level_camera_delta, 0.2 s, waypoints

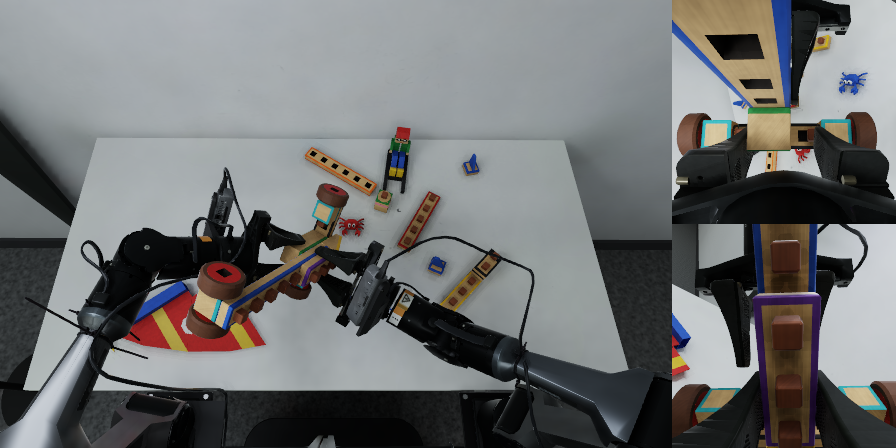R -18 623 224, -86 4 51, 34 -70 63, 31. L -67 628 241, 79 56 24, -33 72 -61, 52. Camera 884, 1 91 42, 100 -1 0

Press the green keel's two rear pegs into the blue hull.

R527498521492512500486 L488480497504496497499
